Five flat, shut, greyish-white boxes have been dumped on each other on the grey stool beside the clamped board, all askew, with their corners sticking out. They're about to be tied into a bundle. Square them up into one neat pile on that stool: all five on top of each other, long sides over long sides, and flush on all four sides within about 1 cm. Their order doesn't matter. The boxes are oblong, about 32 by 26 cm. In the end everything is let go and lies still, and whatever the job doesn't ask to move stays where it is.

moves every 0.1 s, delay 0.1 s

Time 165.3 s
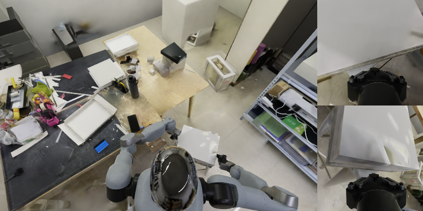C557 R621858357487573568529438573000e642728257 L539857390529596496441515421000e447757343

R495512503500500502500 L506514499499496501500
R492505503501499503500 L506506498499498499500
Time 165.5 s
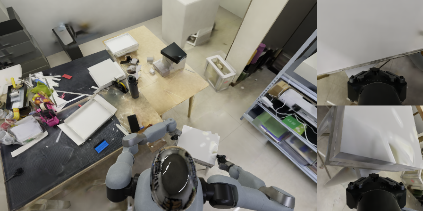C557 R620862358487572568530438573000e641731257 L539861390528596497443514419000e450758342

R487500504501498504500 L513498495499500496500
R483498504501498504500 L519495491499502495500
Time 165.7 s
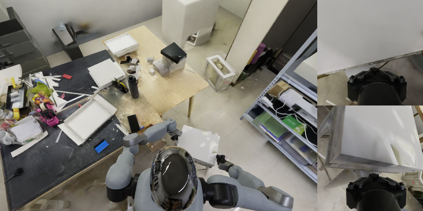C557 R619862358485572568530438572000e641733257 L541862390529596497444514418000e451758342

R480495504502498504500e497506496 L522492488499502496500
R473492506502497505500e497506495 L528489486498503495500
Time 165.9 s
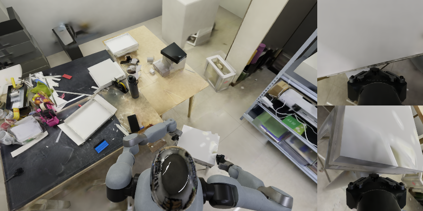C557 R618862359484571568530438572000e640733257 L542861390530595497444515418000e451758342

R472488507502498506500 L530484485498503495500
R470483508503498506500 L532481485499503494500
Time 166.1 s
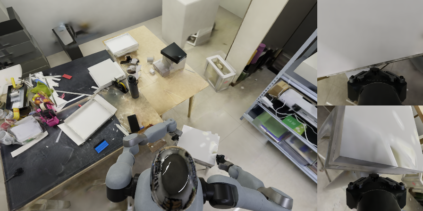C557 R618862358484572568530438573000e640734256 L541861390530595496445514418000e451758342

R473484514503494505500 L531480485497501494500
R473486521503491505500 L529482484495498495500e505497503
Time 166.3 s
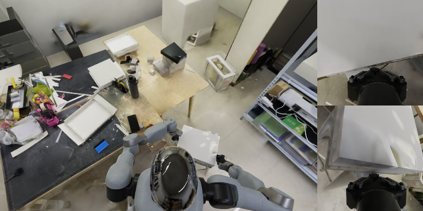C557 R618861358484572567530439573000e640733256 L541860389530595496445514418000e450758342

R476488530503489505500 L528485481493494495500
R475491533503487505500 L527487479493493496500
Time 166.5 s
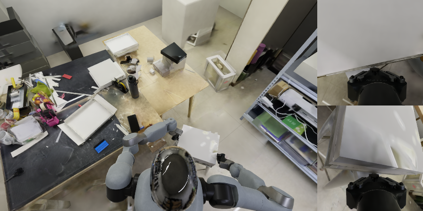C557 R619861361481573566525439575000e641733258 L541859389530595495449511414000e450757343

R474492530503489505500 L527488478493494495500
R474492524503491505500 L530487479494497494500
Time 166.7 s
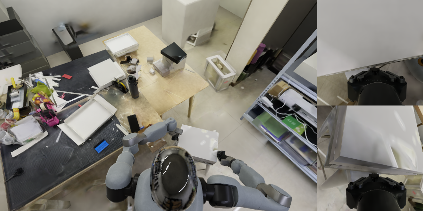C557 R620860366477573565519438576000e640735260 L540859388529596494456507411000e450757343

R470493514502493506500 L530487483496500494500
R468494508502496506500 L530487486498502494500
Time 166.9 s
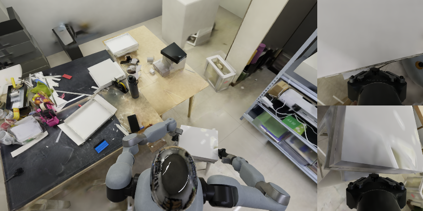C557 R621860370475573564516438577000e640737262 L540859387529595492459505409000e450758342

R467495504502497506500 L530487486498502494500
R467495503502497506500 L529487486498502494500
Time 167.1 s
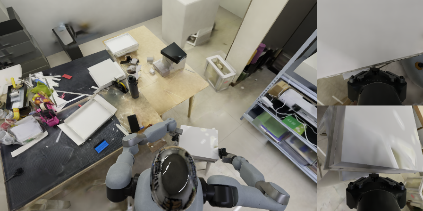C557 R621860370475573564516438577000e639737262 L540859386529595492459505409000e450758342

R467495503502496506500 L530487487499503494500
R466495502501496506500 L529487487499503495500
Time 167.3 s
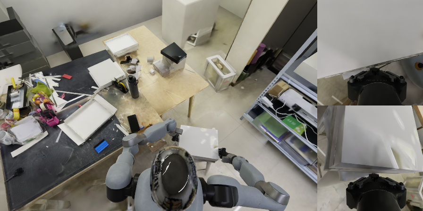C557 R622860370475573564516438577000e639737262 L540859386529595492459505409000e450758342

R466495503501497507500 L529487487499503495500
R466495503502497507500 L529487487499503494500
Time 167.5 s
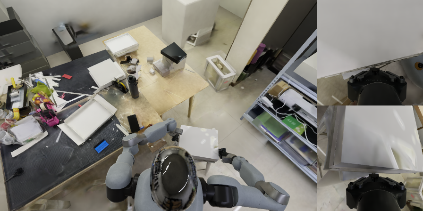C557 R621860370475573564516438577000e639737262 L540859386529595492460504409000e450758342

R467494504502496506500 L530487488499503494500
R467494503502496506500 L530487488499503494500
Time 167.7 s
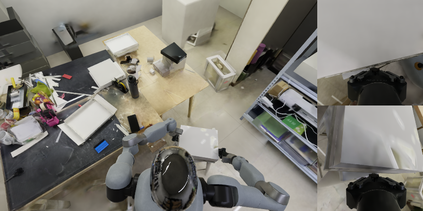C557 R621860370475573564516438577000e639737262 L540859386529595492460504409000e450758342

R467495503502496506500 L530487488499503494500
R467495503502497507500 L530487488499503494500
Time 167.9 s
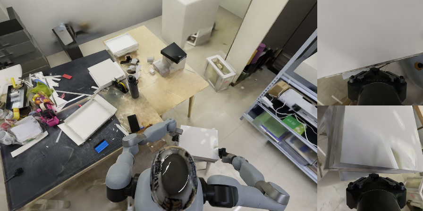C557 R621860370475573564516438577000e639737262 L540859386529595492460504409000e450758342

R467495503502497507500 L530487488499503494500
R468495510501493506500 L529487486497500495500
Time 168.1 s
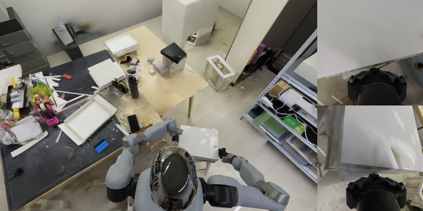C557 R621860370475573564516438577000e639737262 L540859386529595492460504409000e450758342

R470496517501490505500 L528487484494496495500
R472495527502489504500 L529487481492494494500
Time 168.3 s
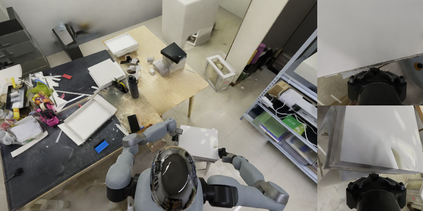C557 R621860371473573562513439578000e639738264 L540859386529595491462503407000e450758342

R472496529502488504500 L530488480492493494500
R471497524502489504500 L530489482494495495500
